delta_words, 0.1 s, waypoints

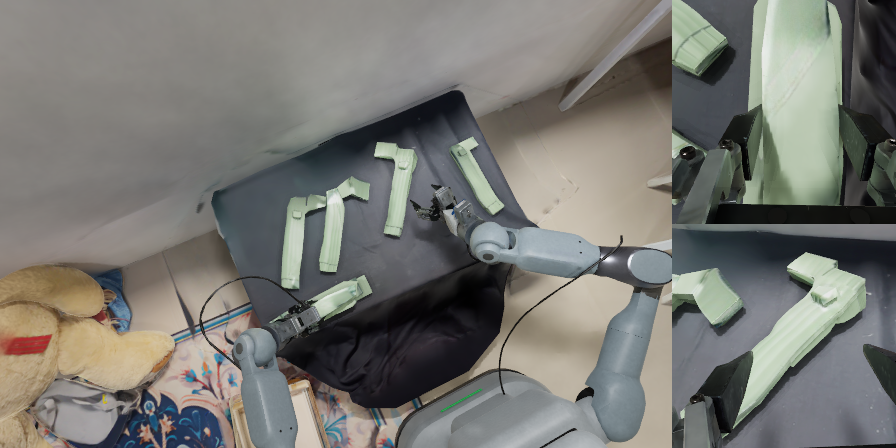R 259 1365 355, -44 67 60, 81 0 59, 80. L -49 1413 11, 51 80 32, 48 5 -87, 49. Camera 1496, 0 98 19, 100 0 0

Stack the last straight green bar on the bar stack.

R near 1 open 1 L left 1 up 2 tipaway 0 open 17
